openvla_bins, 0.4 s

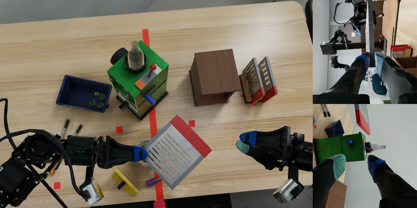R 171 76 556, -97 -21 14, -4 -44 -90, 29. L -25 100 546, 100 6 2, -4 21 98, 7. Camera 813, 0 -26 -96

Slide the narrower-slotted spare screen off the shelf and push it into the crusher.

107 134 120 149 117 101 81 110 139 112 130 135 154 0
